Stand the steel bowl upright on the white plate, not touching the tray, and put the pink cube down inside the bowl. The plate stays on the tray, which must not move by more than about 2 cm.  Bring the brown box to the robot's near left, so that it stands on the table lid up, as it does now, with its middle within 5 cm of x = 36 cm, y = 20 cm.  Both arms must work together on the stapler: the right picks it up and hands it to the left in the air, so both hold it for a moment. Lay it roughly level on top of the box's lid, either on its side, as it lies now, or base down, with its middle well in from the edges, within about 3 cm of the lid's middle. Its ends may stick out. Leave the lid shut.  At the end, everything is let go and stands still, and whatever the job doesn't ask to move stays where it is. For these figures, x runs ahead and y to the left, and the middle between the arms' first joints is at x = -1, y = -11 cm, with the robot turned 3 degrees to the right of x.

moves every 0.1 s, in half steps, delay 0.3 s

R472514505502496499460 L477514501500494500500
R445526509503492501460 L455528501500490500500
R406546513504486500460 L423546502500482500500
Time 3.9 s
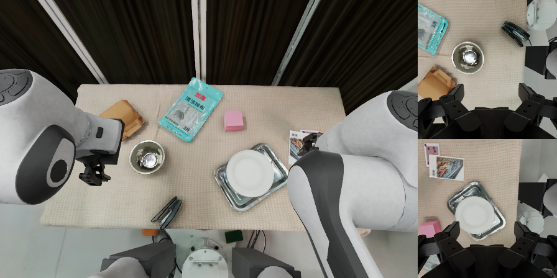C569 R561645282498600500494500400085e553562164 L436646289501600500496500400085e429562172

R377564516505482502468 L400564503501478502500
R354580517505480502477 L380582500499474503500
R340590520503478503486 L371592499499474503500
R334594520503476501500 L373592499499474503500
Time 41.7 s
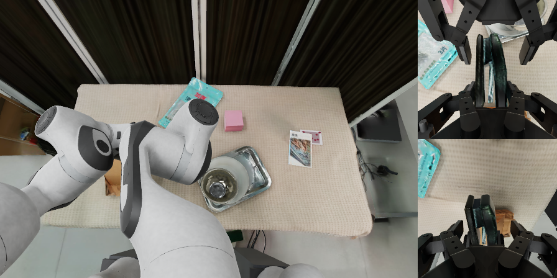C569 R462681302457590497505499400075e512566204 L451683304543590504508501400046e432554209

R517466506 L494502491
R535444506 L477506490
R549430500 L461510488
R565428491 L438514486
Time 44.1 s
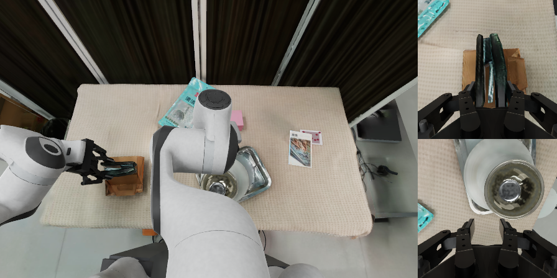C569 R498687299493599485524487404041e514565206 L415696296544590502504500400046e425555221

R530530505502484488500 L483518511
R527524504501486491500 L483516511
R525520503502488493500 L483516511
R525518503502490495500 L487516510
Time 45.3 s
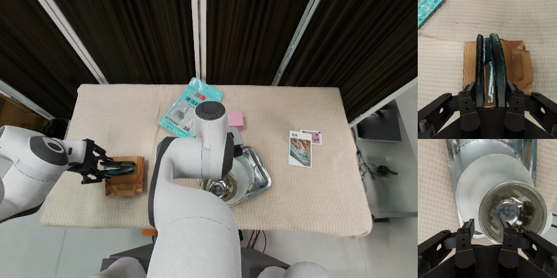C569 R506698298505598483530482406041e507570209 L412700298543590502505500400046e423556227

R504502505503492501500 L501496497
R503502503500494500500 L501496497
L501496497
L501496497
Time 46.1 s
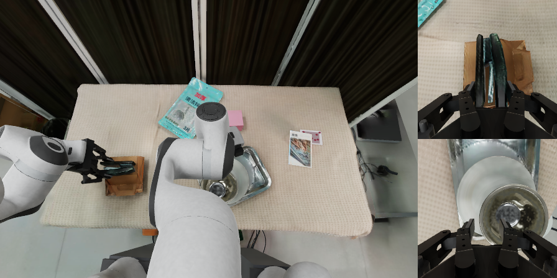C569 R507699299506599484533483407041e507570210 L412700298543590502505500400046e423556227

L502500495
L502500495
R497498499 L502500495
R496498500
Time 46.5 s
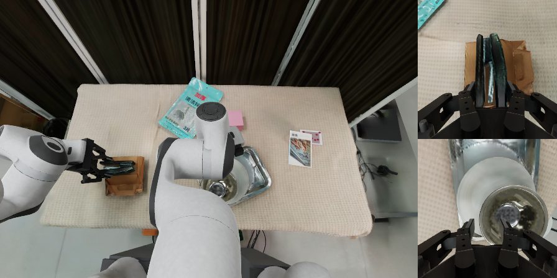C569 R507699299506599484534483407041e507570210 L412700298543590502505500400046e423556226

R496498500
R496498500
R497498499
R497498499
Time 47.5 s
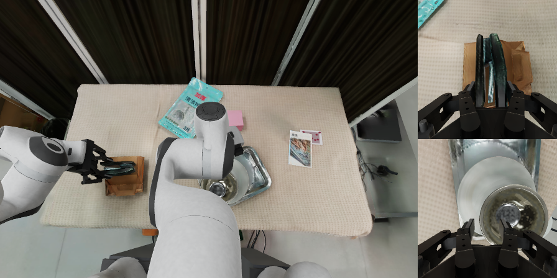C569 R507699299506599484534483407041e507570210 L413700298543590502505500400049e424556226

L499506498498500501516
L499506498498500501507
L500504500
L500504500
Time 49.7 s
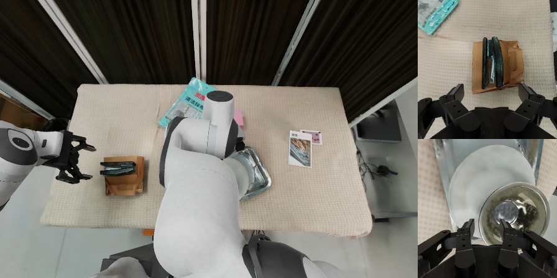C569 R507706298499593463534466412041e506575225 L404684298541591503506501400085e425554214

R500532504 L486464493
R500534504 L491470493
R500538504 L493474492
R500534504 L494478491
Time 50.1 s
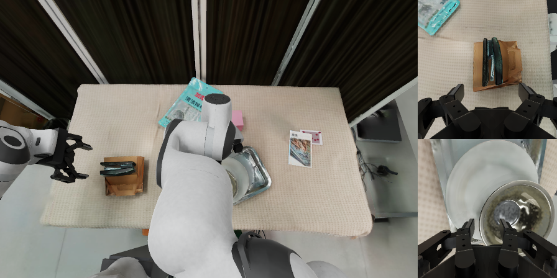C569 R506708297499593462534465413041e504577225 L403681298542591503505501400085e425554212

R500532506 L494482491
R499528509 L494482491
R499524509501496504460 L494482491
R499522509501496504460 L495484493
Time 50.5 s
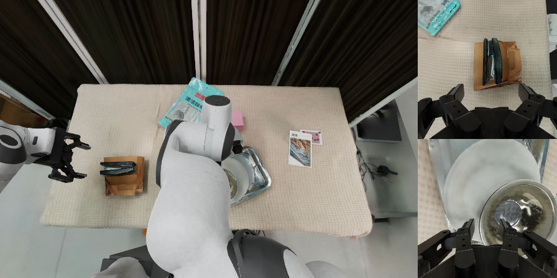C569 R506710296499592462534464413041e504578226 L403679298542591503506501400085e425554211

R501522508501496504463 L497488497
R503520507501498502472 L499494498
R504516505500498500482
R501510504500498500490
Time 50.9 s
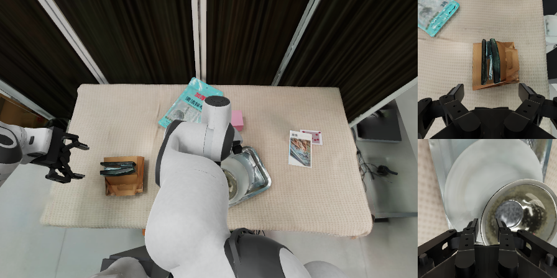C569 R506711297498592462535465413023e503579226 L402678297542591502505500400085e426554210

R501508502502500499491
R501508502502500499491
R501508502502500499491
R501508502
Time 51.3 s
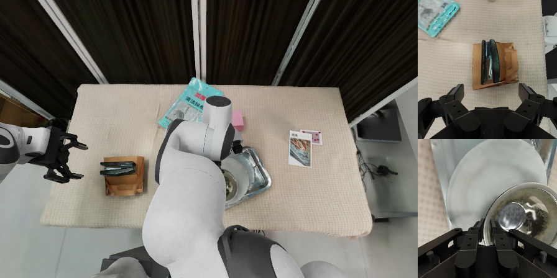C569 R506712297498592461536464414010e502580227 L402677297543590502505500400085e426554209

R501508502
R501508502
R501508502
R501508502
R501508502
R501508502
R501508502
R501508502
R501508502
R501508502
R501508502
R502496506
R506484509
R510472515507500497491
R517460521511500496491
R524458527520500492491
R527460530526498490491
R523470515522498489491
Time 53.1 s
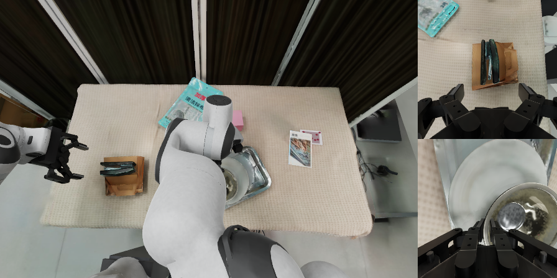C569 R506711299498593462535465413010e501580227 L402677297543590502505500400085e426554210

R526482505522498489491
R526490500520500490491
R525492499518500491491
R522496496514502492491
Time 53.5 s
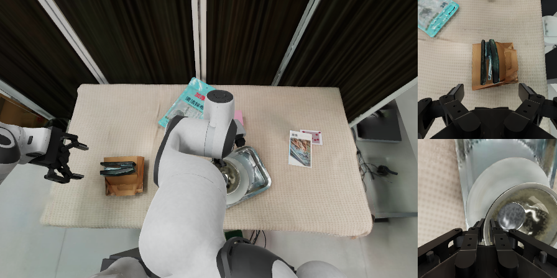C569 R508707305500596473535474410010e501579224 L402677297543590502505500400085e426554210

R519500493510502494491
R517502493511504496491
R513506490507504497491
R509510490506504498491
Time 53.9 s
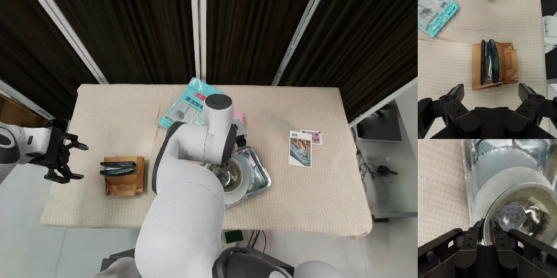C569 R511708307504598480535480409010e500579221 L402677297543590502505500400085e426554210

R506512487
R504510488
R502506488
R503502490
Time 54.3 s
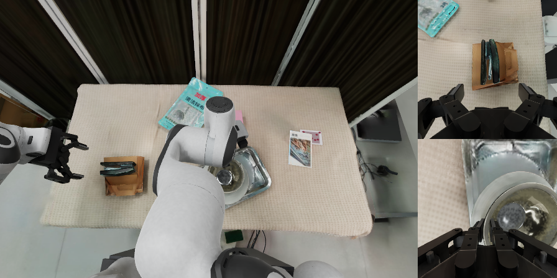C569 R512709308505598483534482408010e500579221 L402677297543590502505500400085e426554210

R503500490
R503498490
R503498490
R501498491
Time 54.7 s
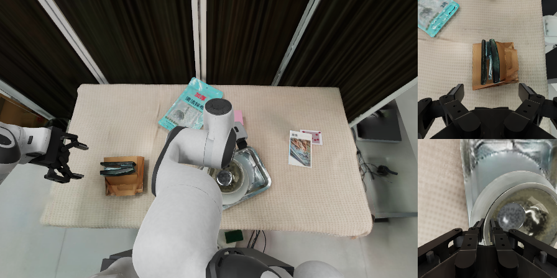C569 R512710307506598483534482408010e499580221 L402677297542591502505500400085e426554210

R498496490
R494494491
R494494491
R494496491
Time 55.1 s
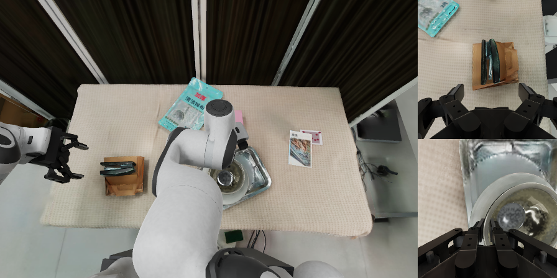C569 R513711307507598484534483407010e499580221 L402677297542591502505500400085e426554210

R498496494
R500496500
R501496504
R502496506
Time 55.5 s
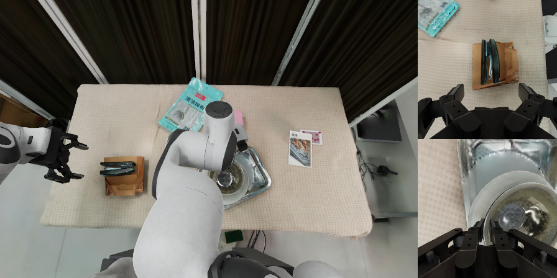C569 R512711306506599484534483408010e500579220 L402677297542591502505500400085e426554210

R501498504
hold
hold
hold
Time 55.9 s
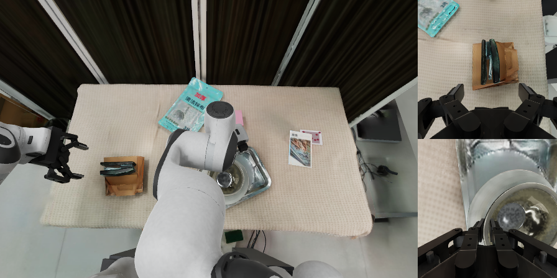C569 R512710306505599484533483407010e500579220 L402677297542591502505500400085e426554210

R501500502499498498531
R501500502499498498531
R501500502499498498530
R501500502499498498521
R501500502499498498512
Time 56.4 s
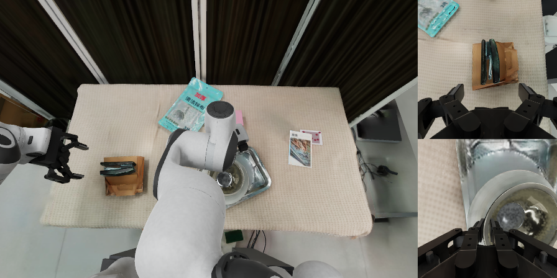C569 R512710306505599484533483407015e500579220 L402677297542591502505500400085e426554210

hold
hold
hold
hold
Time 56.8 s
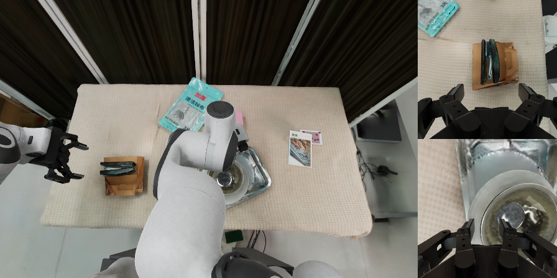C569 R512710306505599484533483407040e500579220 L402677297542591502505500400085e426554210

hold
hold
hold
hold
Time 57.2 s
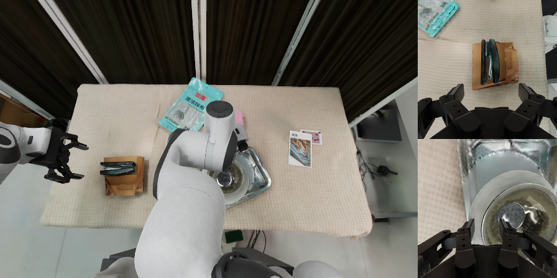C569 R512710306505599484534483407040e500579220 L402677297542591502505500400085e426554210

R500490500
R500480500
R500456500
R500438500
R493422492
R484414482502502506500
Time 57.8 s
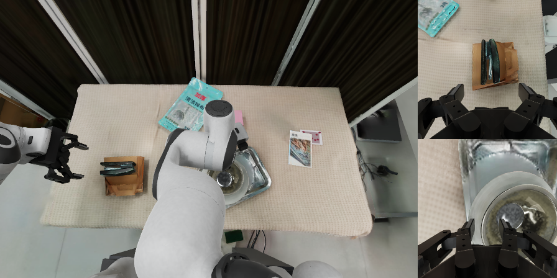C569 R513709307506599484535483408040e500578219 L402677297542591502505500400085e426554210

R468424463503502507530
R456438444504502511530
R447466420506500510527
R444488406506500510518
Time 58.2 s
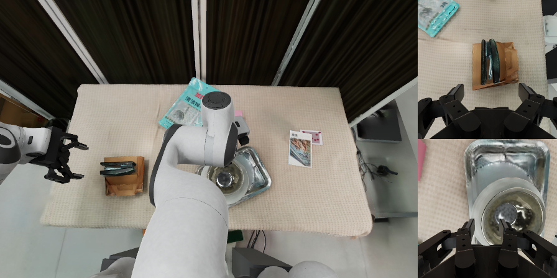C569 R513698308509599486535484408042e502575213 L402677297542591502505500400085e426554210

R454504417506500510509
R456510421510500509500
R454512421511500511500
R458510433511500513500
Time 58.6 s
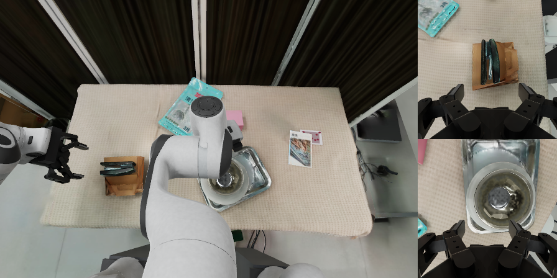C569 R504691300507599490537488408070e506571202 L402677297542591502505500400085e426554210

R456518431511500513500
R454524432511502513500
R464544441509502512500
R472556451508504510500
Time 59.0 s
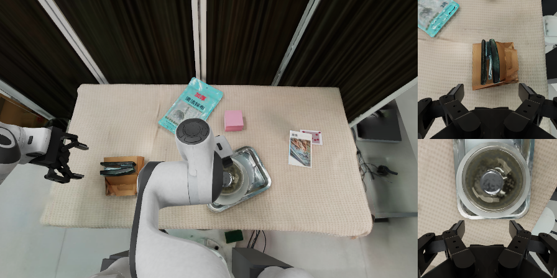C569 R497691289506600495540493408070e509569192 L402677297542591502505500400085e426554210

R488550468506504509500
R497554482503506507500
R502552493501506508500
R501552497499506509500
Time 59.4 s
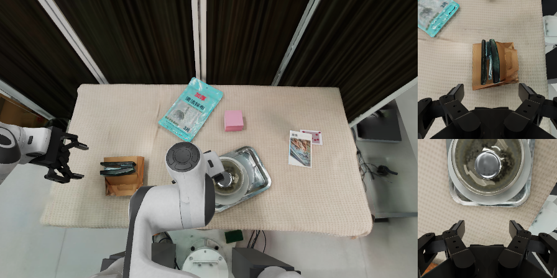C569 R491695281504600499541498409070e511569186 L402677297542591502505500400085e426554210

R502548499499504509500
R500534500499502509500
R496526500499502509500
R494522500500500511500
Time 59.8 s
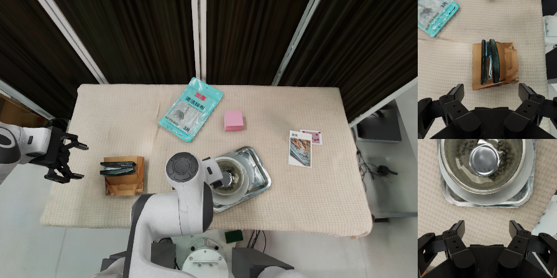C569 R491702280504600500540499408070e509570187 L402677297542591502505500400085e426554210

R492524501500500511500
R493524503500500511500
R493524503499500509500
R493520505499500509500
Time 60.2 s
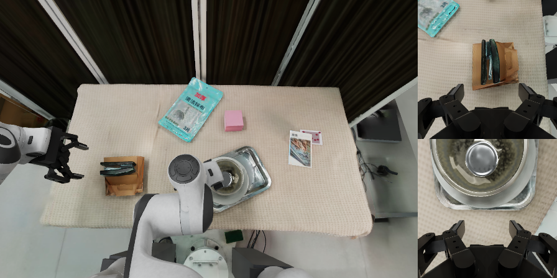C569 R491706279504600500539498408070e507571190 L402677297542591502505500400085e426554210

R493512505501500508500
R493508505501500508500
R493504505501500508500
R493504505501500508500
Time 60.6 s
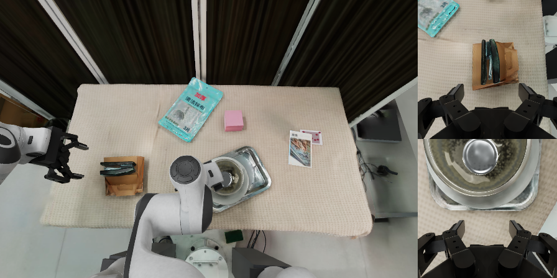C569 R491709279504600499539498408070e506572192 L402677297542591502505500400085e426554210

R495504504501500508500
R495504504501500508500
R497502503501498508500
hold
hold
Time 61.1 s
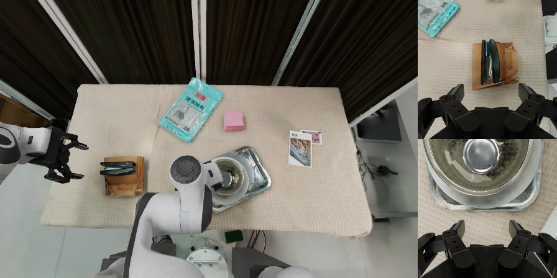C569 R491709279503600499539498408070e505572193 L402677297542591502505500400085e426554210

R499500496
R502502495
R504502494
R505502496
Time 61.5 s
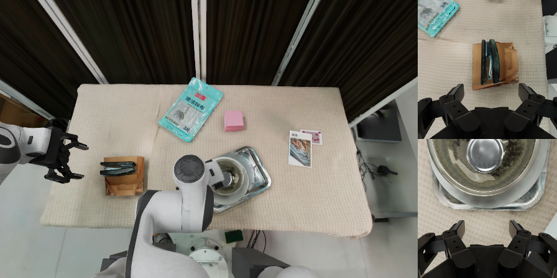C569 R490709281500600500539500408070e506571194 L402677297542591502505500400085e426554210

R506502498
hold
hold
hold
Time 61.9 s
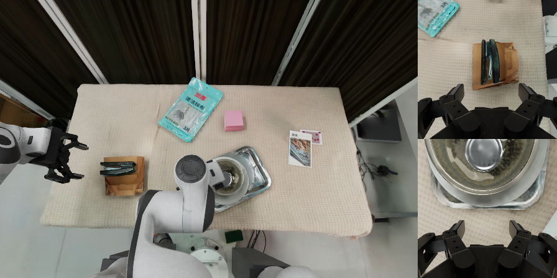C569 R490710280499600499539500408070e507570195 L402677297542591502505500400085e426554210

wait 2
R500514500501502497500
R498530501
R501548504
R508560510501504497500
R517556517
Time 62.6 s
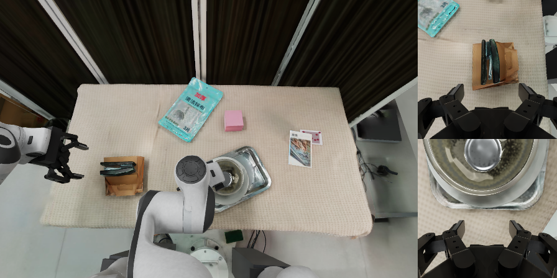C569 R490710279499600499539500408070e506571195 L402677297542591502505500400085e426554210

R522546524
R528530523500498496500
R534518521501496497500
R538510515501492497500
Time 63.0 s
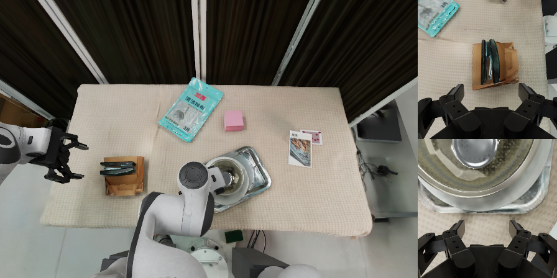C569 R491717278499600499538500407070e503573198 L402677297542591502505500400085e426554210

R547508510501492497500
R555506502501490497500
R559504498499490498500
R559502496500490500500
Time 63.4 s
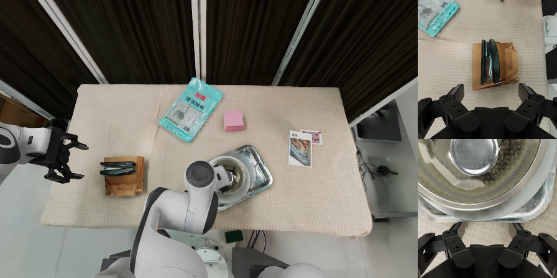C569 R496720279499600500540500408070e501575200 L402677297542591502505500400085e426554210

R554500496498492501500
R542498496499494503500
R542498496
R542498496498496501500
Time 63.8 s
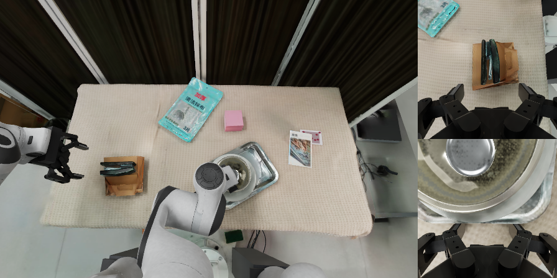C569 R503721279501600500545500411070e501575201 L402677297542591502505500400085e426554210

R540498497
R537498496498496501500
R527498498
R525498499
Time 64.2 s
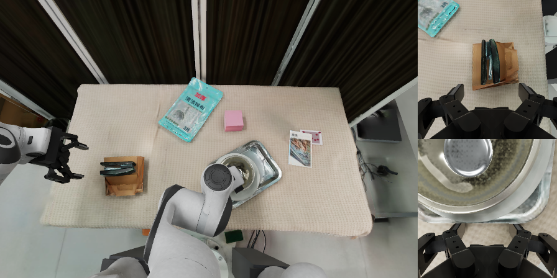C569 R507721279500600501547500412070e503573202 L402677297542591502505500400085e426554210

R526498500498498501500
R530498499
R528498500498498501500
R522498500
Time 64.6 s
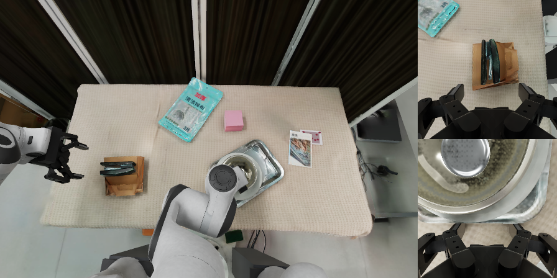C569 R510721278500600500549500413070e504572203 L402677297542591502505500400085e426554210

R516498502
R514498503
R512498504
R512498504
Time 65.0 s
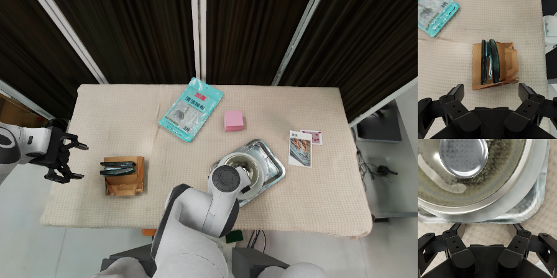C569 R512721278501600500550500414070e504572203 L402677297542591502505500400085e426554210

R510498503
R507498502
R503498503
hold
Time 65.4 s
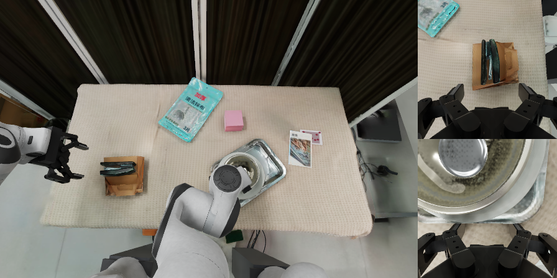C569 R513721278501600500551500414070e504572204 L402677297542591502505500400085e426554210

R496498500
R493498498
R493498498
R495500498
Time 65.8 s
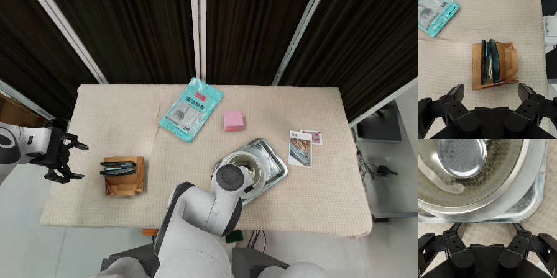C569 R515721278501600500550500413070e505572204 L402677297542591502505500400085e426554210

R495500498
hold
hold
hold
R495496498
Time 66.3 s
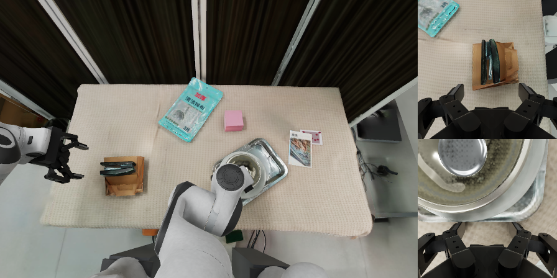C569 R514720278500600500550500413070e505571204 L402677297542591502505500400085e426554210

R491490495
R493482498500496500500
R498476501499492498500
R507480506499484498500
R513488512499476498500
R519496516497476499500
R526500522499478498500
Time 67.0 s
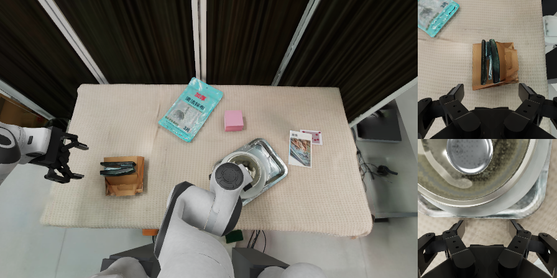C569 R513718279500600500554501416070e506570203 L402677297542591502505500400085e426554210

R533500528499484498500
R533500530499490498500
R524500527
R518500525
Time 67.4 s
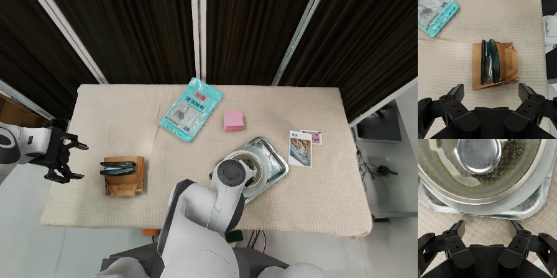C569 R515717281500600500562500421070e508570204 L402677297542590502505500400085e426554210

R516500524
R516500524
R515502522
R518502523
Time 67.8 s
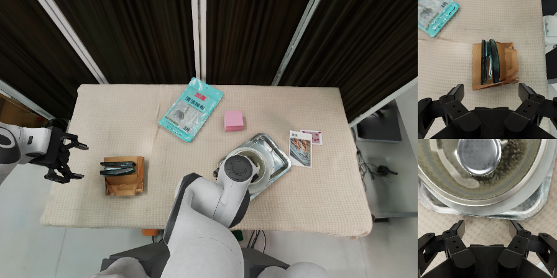C569 R519717283500600500564500423070e508570207 L402677297542590502505500400085e426554210

R518502523
R518502523
R514504520
R510504515
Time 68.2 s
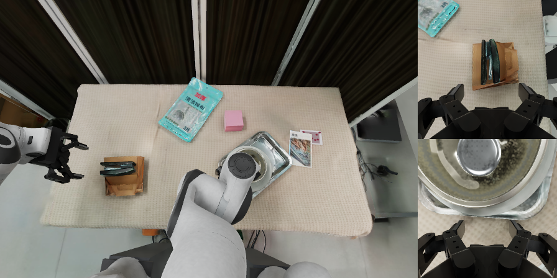C569 R520717285499600500564501423070e508570209 L402677297542590502505500400085e426554210

R508504514
R504504511
R504504511
R504504511
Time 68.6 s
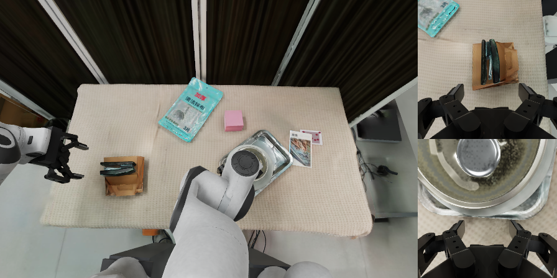C569 R522717286499600500564501423070e508570210 L402677297542590502505500400085e426554210

R506504510
R506504509
R505504507
R503504503
